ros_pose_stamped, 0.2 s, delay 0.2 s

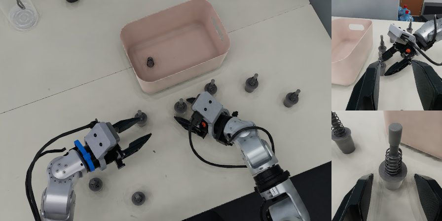R 349 -122 23, 69 54 -48, 61 -79 -2, 50. L 298 -7 159, 24 -95 -18, -97 -24 2, 35. Camera 73 17 954, 29 -10 -95, -32 -95 0
right_pose: {position: {x: 0.3486, y: -0.1225, z: 0.0232}, orientation: {x: -0.816, y: -0.273, z: -0.478, w: 0.173}}
right_gripper: {position: 0.0497}
left_pose: {position: {x: 0.2983, y: -0.0072, z: 0.1586}, orientation: {x: 0.610, y: -0.467, z: 0.500, w: 0.400}}
left_gripper: {position: 0.0350}

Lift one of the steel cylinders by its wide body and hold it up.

right_pose: {position: {x: 0.3532, y: -0.1164, z: 0.0134}, orientation: {x: -0.816, y: -0.276, z: -0.477, w: 0.174}}
right_gripper: {position: 0.0121}
left_pose: {position: {x: 0.2983, y: -0.0069, z: 0.1585}, orientation: {x: 0.610, y: -0.467, z: 0.500, w: 0.399}}
left_gripper: {position: 0.0345}
